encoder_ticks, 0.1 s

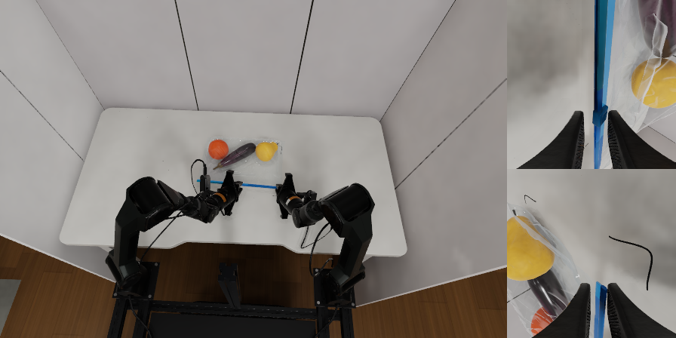R joints 33 105 -24 17 -38 99, 322 -140 51, 72 27 -64, -68 4 -74, 12. L joints -50 116 -41 -25 -35 -97, 325 10 50, 68 -41 -61, 65 -3 76, 17. Camera -154 -39 1059, 48 0 -88, 3 -100 2
2427,3247,1770,2246,1618,3175,12,1480,3367,1580,1763,1646,950,17

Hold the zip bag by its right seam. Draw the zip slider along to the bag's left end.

2425,3246,1769,2250,1628,3172,0,1558,3335,1666,1879,1607,896,11
